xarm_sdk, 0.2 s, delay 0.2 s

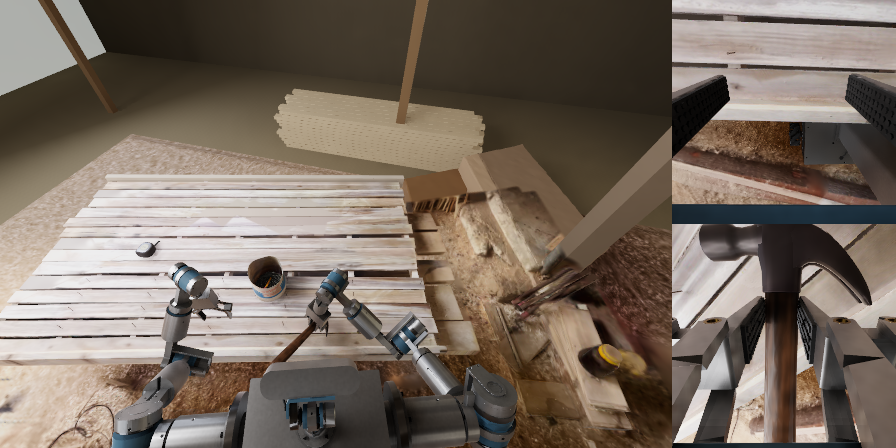R 393 29 209, 14 15 -98, -68 -70 -21, 27. L 421 399 281, 3 -1 -100, -1 -100 1, 93. Camera -75 -33 1360, 66 -4 -75, -7 -100 0
right.set_servo_cartesian([392.9, 28.9, 208.9, -168.1, 0.1, -44.1])
right.set_gripper_position(245)
left.set_servo_cartesian([420.5, 399.2, 281.4, 179.2, -2.0, -0.6])
left.set_gripper_position(845)

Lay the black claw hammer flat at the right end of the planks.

right.set_servo_cartesian([427.2, -60.5, 209.6, -170.0, -1.6, -65.3])
right.set_gripper_position(0)
left.set_servo_cartesian([420.4, 399.0, 281.4, 179.2, -2.0, -0.6])
